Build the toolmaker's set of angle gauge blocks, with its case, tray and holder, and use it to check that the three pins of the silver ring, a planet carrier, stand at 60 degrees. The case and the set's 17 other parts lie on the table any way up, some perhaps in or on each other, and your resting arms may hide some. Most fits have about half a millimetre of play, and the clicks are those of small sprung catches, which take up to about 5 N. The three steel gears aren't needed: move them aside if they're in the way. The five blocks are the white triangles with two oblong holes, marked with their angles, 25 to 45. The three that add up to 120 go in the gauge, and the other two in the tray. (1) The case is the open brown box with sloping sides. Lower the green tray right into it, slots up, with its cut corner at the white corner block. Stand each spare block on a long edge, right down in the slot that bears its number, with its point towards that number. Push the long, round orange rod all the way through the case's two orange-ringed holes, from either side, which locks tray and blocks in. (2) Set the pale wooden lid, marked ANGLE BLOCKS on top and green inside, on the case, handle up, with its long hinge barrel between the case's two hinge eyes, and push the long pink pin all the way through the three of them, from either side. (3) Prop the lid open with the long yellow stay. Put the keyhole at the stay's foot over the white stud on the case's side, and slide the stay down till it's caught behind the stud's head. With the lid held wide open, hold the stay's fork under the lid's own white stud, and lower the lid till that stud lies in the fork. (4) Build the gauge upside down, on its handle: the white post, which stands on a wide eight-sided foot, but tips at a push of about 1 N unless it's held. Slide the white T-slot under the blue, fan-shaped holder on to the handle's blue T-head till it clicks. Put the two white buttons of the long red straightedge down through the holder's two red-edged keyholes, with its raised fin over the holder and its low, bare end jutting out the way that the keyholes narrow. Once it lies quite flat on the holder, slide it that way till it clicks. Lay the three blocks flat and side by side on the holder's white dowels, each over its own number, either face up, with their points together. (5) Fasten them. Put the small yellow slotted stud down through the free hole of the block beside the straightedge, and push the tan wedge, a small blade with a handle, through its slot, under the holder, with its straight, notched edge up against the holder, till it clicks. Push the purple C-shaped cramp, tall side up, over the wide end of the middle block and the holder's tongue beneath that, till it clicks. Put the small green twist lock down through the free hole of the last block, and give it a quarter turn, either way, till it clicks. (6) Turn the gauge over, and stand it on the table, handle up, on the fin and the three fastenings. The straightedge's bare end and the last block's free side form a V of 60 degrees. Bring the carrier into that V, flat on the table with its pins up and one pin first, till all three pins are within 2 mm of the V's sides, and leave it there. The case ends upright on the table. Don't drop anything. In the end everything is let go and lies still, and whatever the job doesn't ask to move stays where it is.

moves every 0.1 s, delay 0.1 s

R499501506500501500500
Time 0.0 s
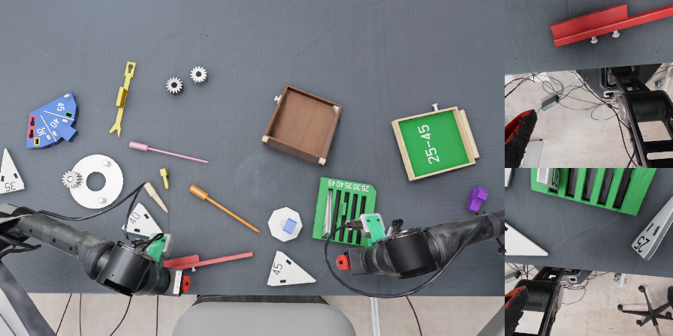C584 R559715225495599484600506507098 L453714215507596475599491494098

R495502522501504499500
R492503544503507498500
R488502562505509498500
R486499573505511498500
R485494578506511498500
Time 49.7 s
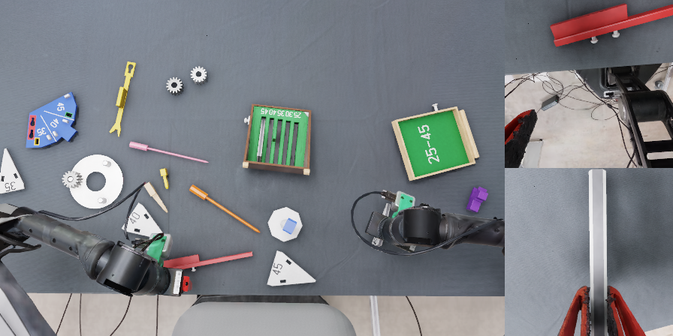C584 R573736246501600491593495463010 L453714215507596475599491494098

R445474584501490501491
R437463581501489502491
R432452575501489503491
R430445565501490504491
R431441554502490504491
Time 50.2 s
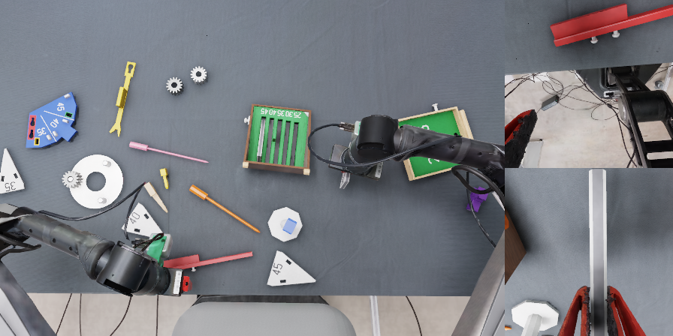C584 R548720281500599487597497476010 L453714215507596475599491494098

R435443542502491503491
R443449530501492503491
R455459520501493502491
R471474511502496501491
R485488505
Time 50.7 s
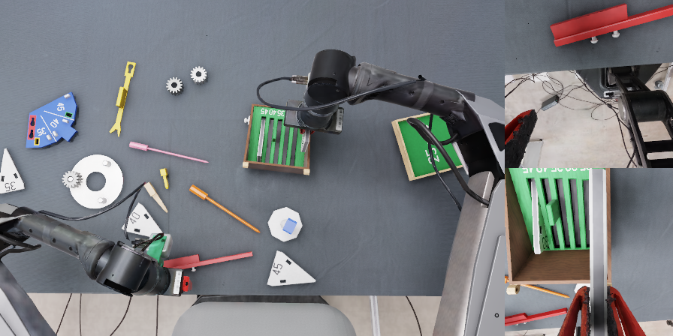C584 R526699294497599487599501487010 L453714215507596475599491494098

R495496502
hold
hold
hold
R500522501
R500571496
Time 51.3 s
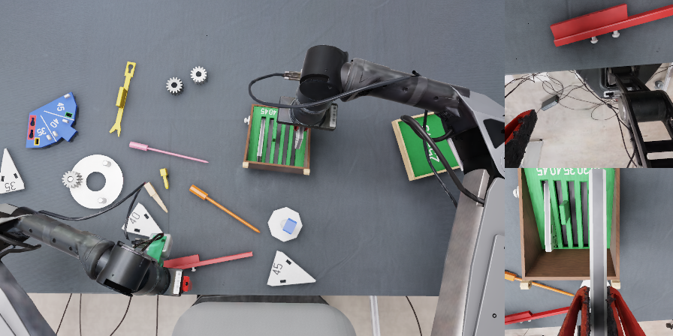C584 R525699296497599489599501487010 L453714215507596475599491494098

R501613483498500499491
R501608470494499499491
R499562473493499500491
R497521487496499500491
R498503499
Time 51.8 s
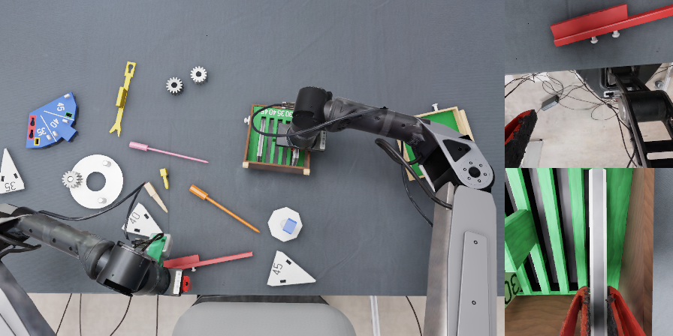C584 R526733290499599486599500487010 L453714215507596475599491494098

R498500500
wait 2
R499504500
R499506499499500501491
R499508498
R500507498
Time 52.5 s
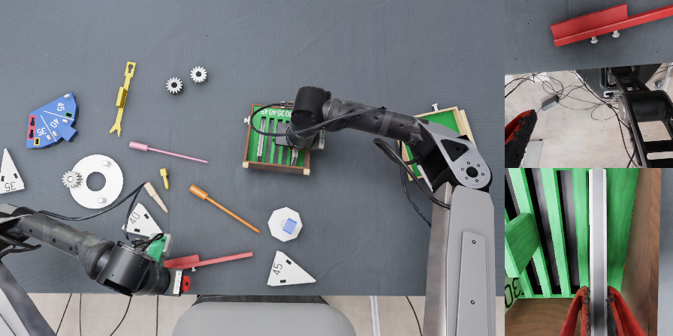C584 R526734290498599486599500487010 L453714215507596475599491494098

R500507498
R499506499
R499506499
R499506499
R500506499
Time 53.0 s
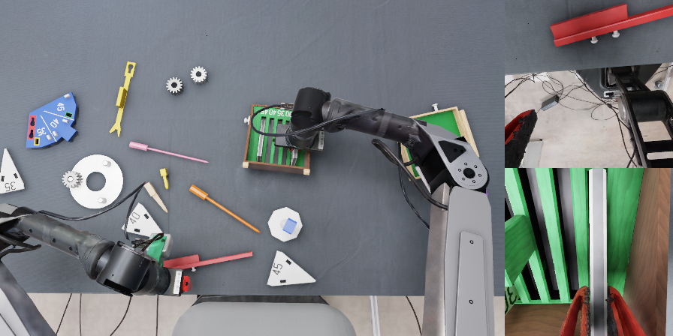C584 R526736290498599485599500487010 L453714215507596475599491494098

R500505500
R501504501
R501504501
R501503502501500500491
R501504501
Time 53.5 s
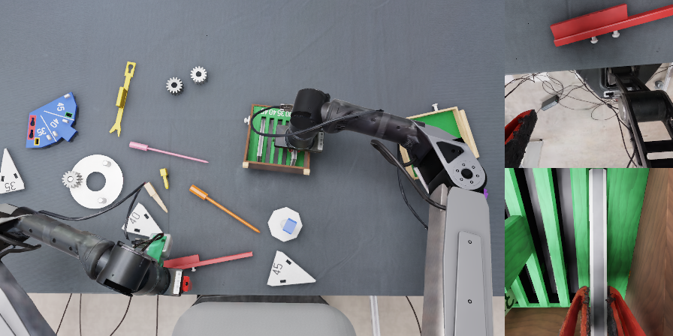C584 R526737290498599485599500487010 L453714215507596475599491494098

R501504501502500500491
R501503501
R501503501502501500491
R500503500502501500491
R501503500
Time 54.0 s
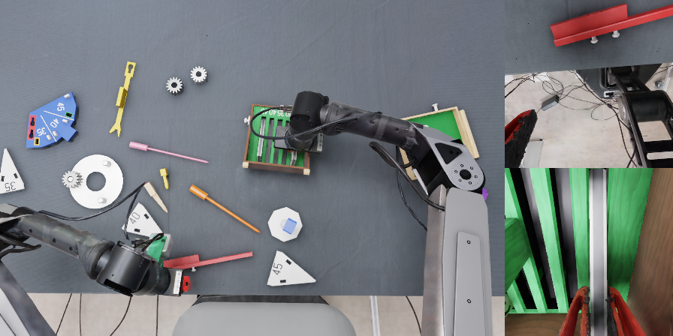C584 R525739290498599487599500488010 L453714215507596475599491494098

R501503500502500500491
R500504501
R500504501502500500491
R500503501
R501503501502501500491
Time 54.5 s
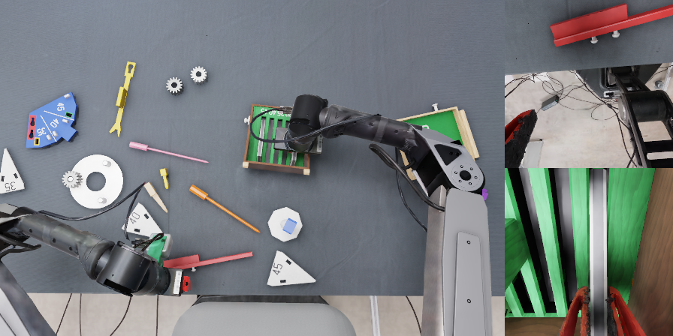C584 R525740290499599489599500488010 L453714215507596475599491494098

R500504501503501500491
R500504501
R501503501
R500502501
R501503502
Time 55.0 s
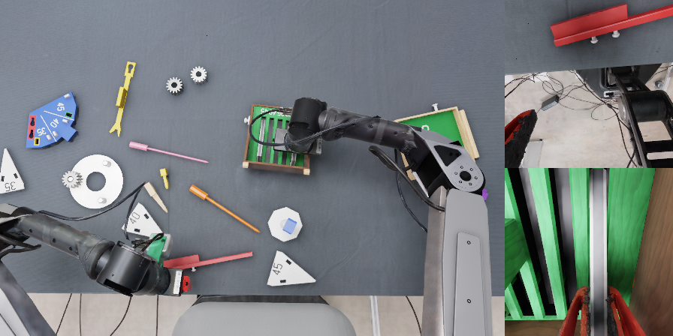C584 R525740289499600491599500488010 L453714215507596475599491494098

R501502502
R500502501
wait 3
R500496501
R500491501
R500487501
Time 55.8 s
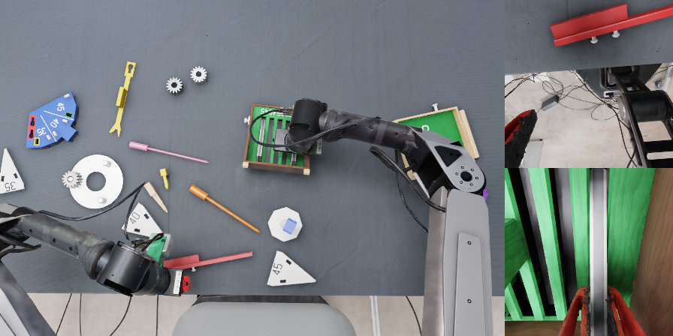C584 R525740289499600491599500488010 L453714215507596475599491494098

R501485501
R501483501
R502483501
R502487501
R502492500
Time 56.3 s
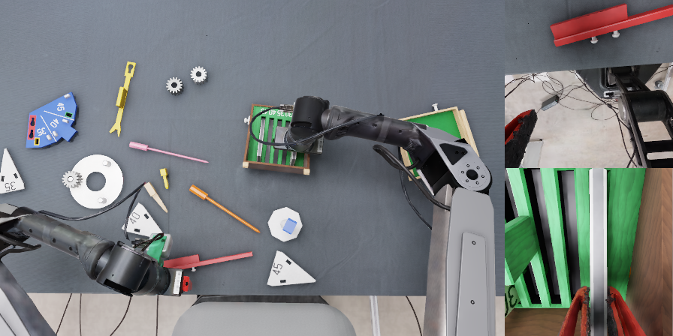C584 R525735291498600493599501487010 L453714215507596475599491494098

R502496498
R502497497
R501497499
R501498499
hold
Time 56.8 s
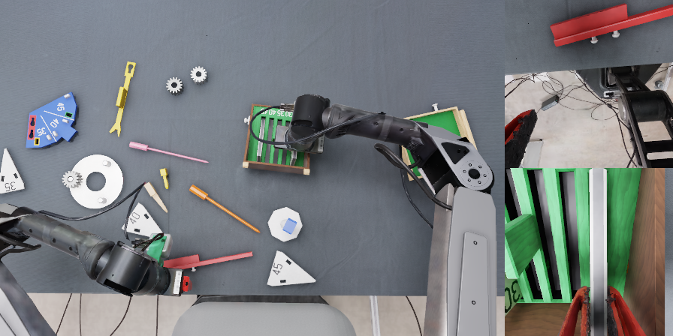C584 R525734290498600492599501487010 L453714215507596475599491494098

hold
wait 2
R500503500497499500491
R499505500493499501491
R499505501495500501491
R497505501
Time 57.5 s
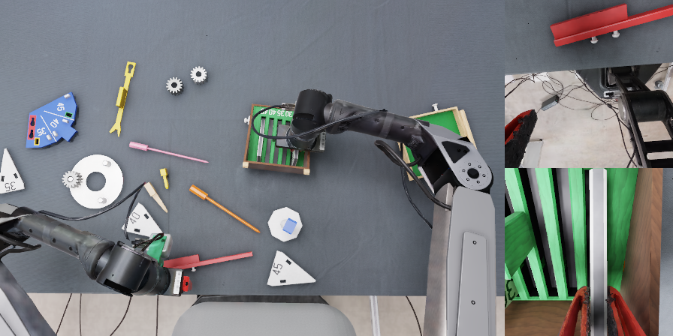C584 R526735290498599486599500487010 L453714215507596475599491494098

R497505499
R498506499
R499506500
R498507499
R499508499
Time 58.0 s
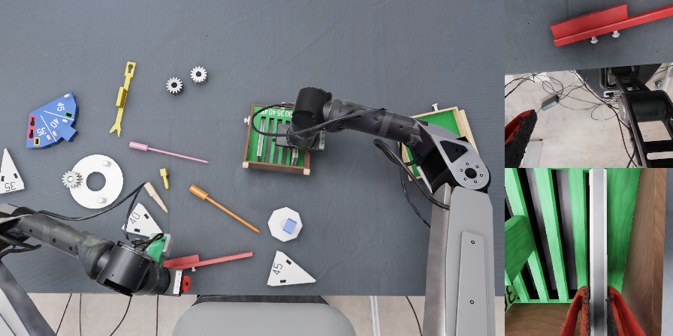C584 R526735290498599486599500488010 L453714215507596475599491494098

R499508499
R500507501
R500505502
R500505502501500499491
R500505502
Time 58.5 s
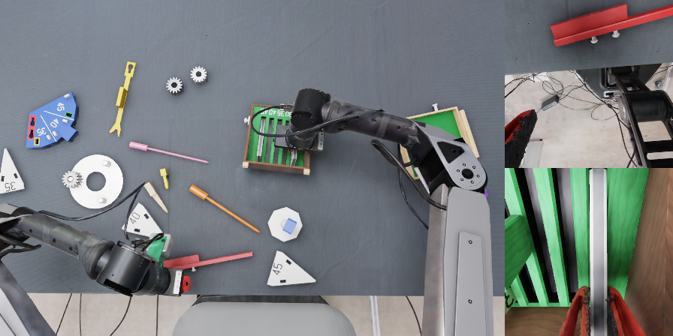C584 R525737290498599485599501488010 L453714215507596475599491494098

R501505502503500500491
R501504501
R501504501
R501504501502501500491
R501504502
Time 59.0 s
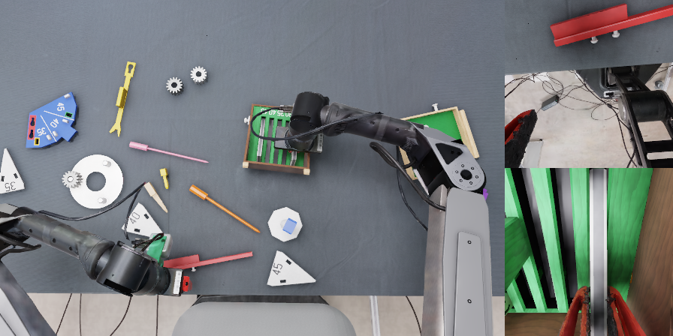C584 R525739290498599488599500488010 L453714215507596475599491494098

R501504502
R501504501502500500491
R501505501
R501504502
R501504502502500500491
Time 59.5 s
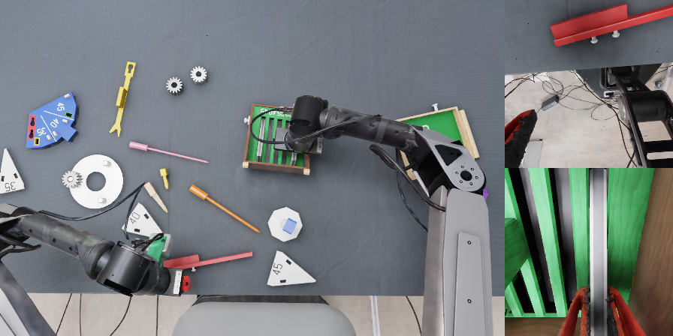C584 R525740290498599489599500488010 L453714215507596475599491494098

R501504501
R501505501503500499491
R501504502
R501503502
R500503502
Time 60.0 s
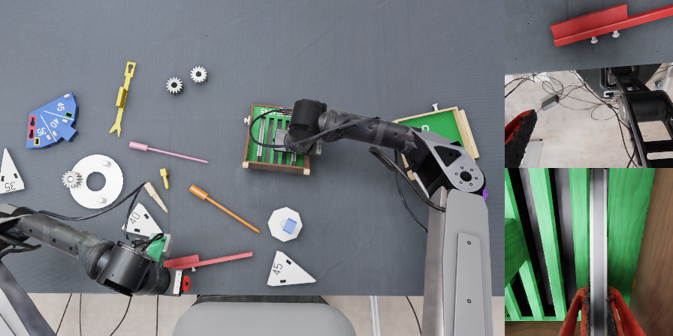C584 R525740289499600492599500488010 L453714215507596475599491494098

R501502502
R501502502
R501503502
R500502502
R500502501
R500502501
R500502501
hold
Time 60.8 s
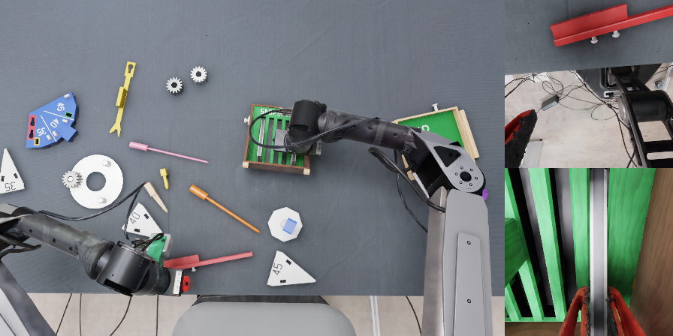C584 R525741289499600492599500488010 L453714215507596475599491494098

R500501501500501501514
R500501501500501501510
R501500499499500500507
R500498497
R499498498
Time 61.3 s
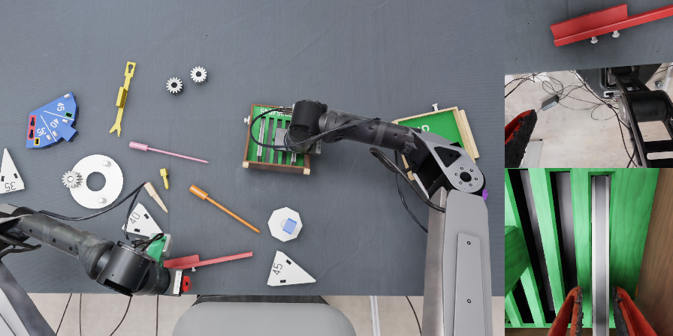C584 R525741290498600493599501488019 L453714215507596475599491494098

hold
R501494500
R501490501
R501488502
R501487503
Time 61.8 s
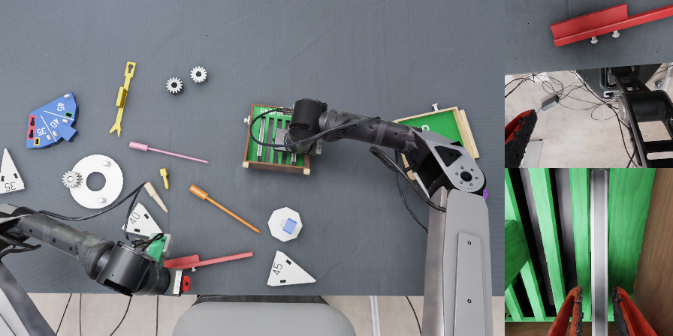C584 R525739290499600492599500487019 L453714215507596475599491494098

R500485502
R500483502
R500482502
R500484502
R500484502
